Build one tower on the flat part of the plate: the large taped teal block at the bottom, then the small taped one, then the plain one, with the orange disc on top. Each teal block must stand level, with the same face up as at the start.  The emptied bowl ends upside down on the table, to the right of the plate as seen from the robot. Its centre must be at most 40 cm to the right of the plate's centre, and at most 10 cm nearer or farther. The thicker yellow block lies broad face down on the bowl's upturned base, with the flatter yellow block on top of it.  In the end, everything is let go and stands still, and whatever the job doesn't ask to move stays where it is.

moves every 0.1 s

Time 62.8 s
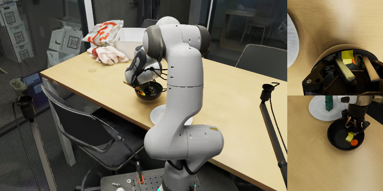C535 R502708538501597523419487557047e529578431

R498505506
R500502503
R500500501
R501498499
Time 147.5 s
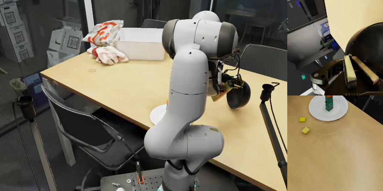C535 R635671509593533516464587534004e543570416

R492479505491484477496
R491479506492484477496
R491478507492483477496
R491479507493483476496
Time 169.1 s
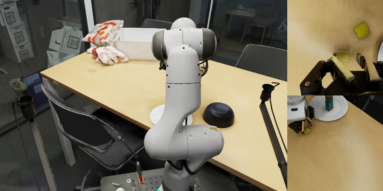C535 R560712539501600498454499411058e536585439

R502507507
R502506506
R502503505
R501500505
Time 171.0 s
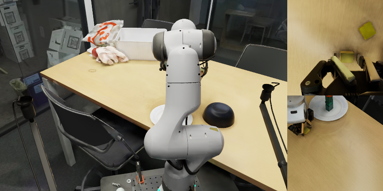C535 R560713540501600499455499411050e536586440

R500499500500500500460
R500499500500500500460
R500499500500500500466
R500499500500500500468
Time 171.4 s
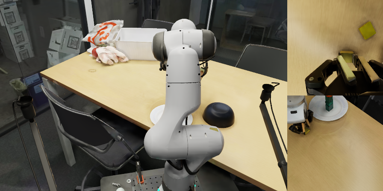C535 R560713540501600499455499411032e536586440

R500499500500500500468
R500499500500500500468
R500491500
R500483499
R500472499
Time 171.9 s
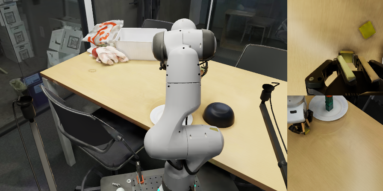C535 R560712541500600499455499411032e536586440

R500462498
R502453495
R505449493
R514451484
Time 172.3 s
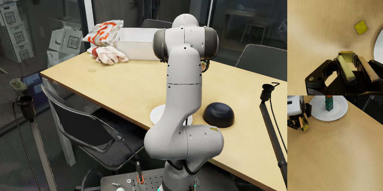C535 R560700541499600499455499411032e537582435

R522455476
R530469467
R535481459
R537491453
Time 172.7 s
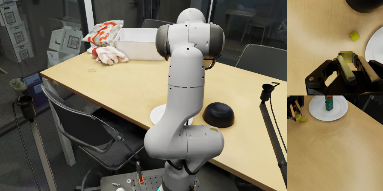C535 R568690536499600499454499411032e539577429

R527497460
R526499461
R526499461
R530499459502499497490
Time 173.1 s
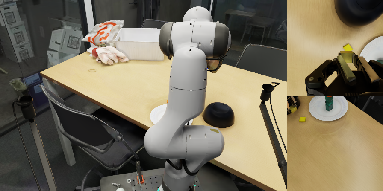C535 R576690526499600497454497411032e541574423

R525499466503499497490
R527498465503499497490
R528498464503499497490
R531499462503499497490
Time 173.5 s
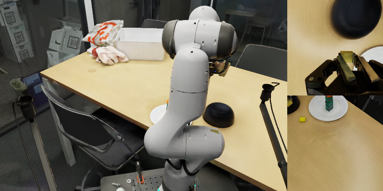C535 R584690517499600497454496411032e543571418

R526499468503499498490
R527499467503499498490
R528499466503499497490
R529499466503499497490
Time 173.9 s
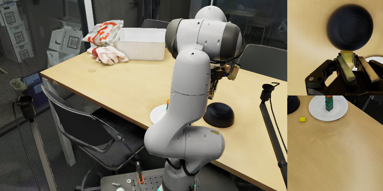C535 R593690508498600496454496411032e545570414

R525499469503499497490
R521503473503499497490
R516506478503499497490
R513508482503499497490
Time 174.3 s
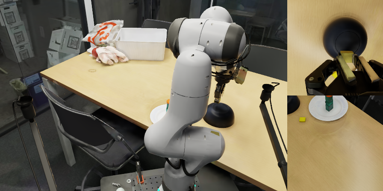C535 R599691501498600497454496411032e546569411

R511509485503499497490
R510507487503499497490
R508505490503499497490
R505505493503499497490
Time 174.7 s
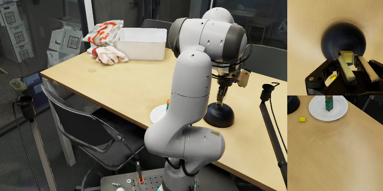C535 R602693498498600497454496411032e547569410

R503507495503499497490
R502508496503499497490
R502509497503500497490
R502509498503500497490
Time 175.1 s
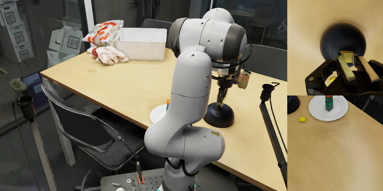C535 R602694497499600497455497411032e547569410

R502507498503500497490
R503506499502500498490
R503505499502500498490
R503504500502500498490
R503504500502500498490
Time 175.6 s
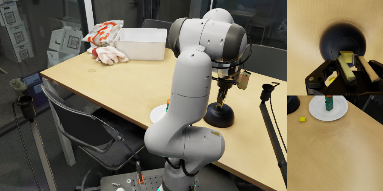C535 R602695497499600497455497411032e547569410

R503504500502500498490
R503504499
R502503499
R501502499
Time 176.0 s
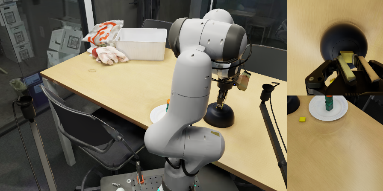C535 R602696497500600499454499411032e547569410

hold
hold
hold
hold
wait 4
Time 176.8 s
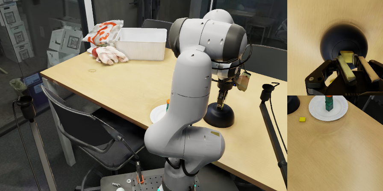C535 R602696497501600499455499411032e547569410

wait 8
R502499499
R504500499
R504501499
R503502499
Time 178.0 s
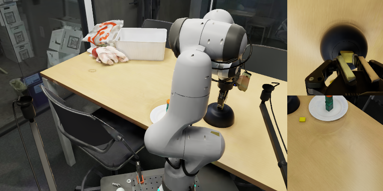C535 R603696497501600499454500411032e547569410

R502502500
R501503500
R501503500500499500516
R501503500500499500516
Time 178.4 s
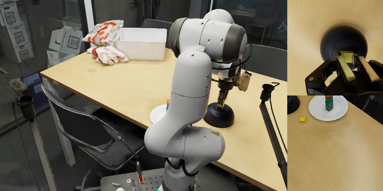C535 R603696496501600499454500411035e547569410

R501503500500499500516
R501503500500499500510
R501503500
R501503500
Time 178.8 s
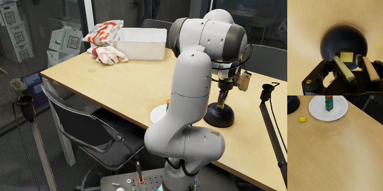C535 R603696496501600499455500411048e547569410

R501503500
R501503500
R501502500
R501502500
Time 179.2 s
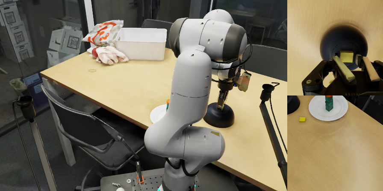C535 R603697496501600499455500411048e547569410

hold
hold
R500493501
R500485501
R499476502500502500500
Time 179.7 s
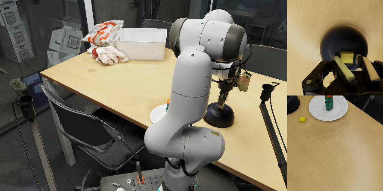C535 R604697497501600499455500411048e547569410

R499468501500504500500
R490465505500511500500
R481465509499518501500
R471472514498523501500
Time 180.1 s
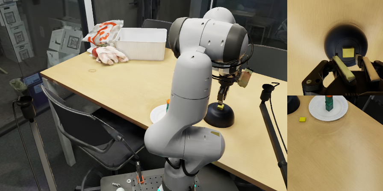C535 R603690499502600502447502416048e546568408

R464479519498526501500
R461486521497528501500
R461491522497528501500
R462492522497529501500
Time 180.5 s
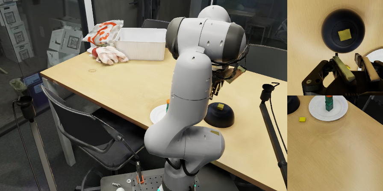C535 R593687506501600502427502432048e544567408

R464494523497529501500
R466495524496529501500
R466496525496529501500
R466499526496529501500
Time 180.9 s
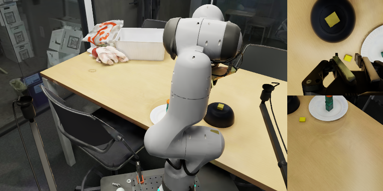C535 R583686513501600502411502454048e543568410

R465501526496530501500
R466511525496527501500
R466519524496525501500
R476517518496518501500
